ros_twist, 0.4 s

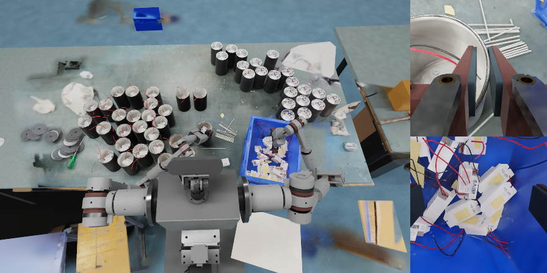R 393 -414 196, 27 -2 -96, 96 -2 27, 78. L 494 -67 166, 54 -50 -68, -68 -74 1, 9. Camera -192 -24 1414, 47 -1 -88, -3 -100 -1

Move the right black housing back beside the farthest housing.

right_twist: {linear: {x: 0.000, y: 0.000, z: 0.000}, angular: {x: 0.00, y: 0.00, z: 0.00}}
right_gripper: {position: 0.078}
left_twist: {linear: {x: 0.227, y: -0.090, z: 0.017}, angular: {x: 0.01, y: 0.00, z: 0.00}}
left_gripper: {position: 0.000}
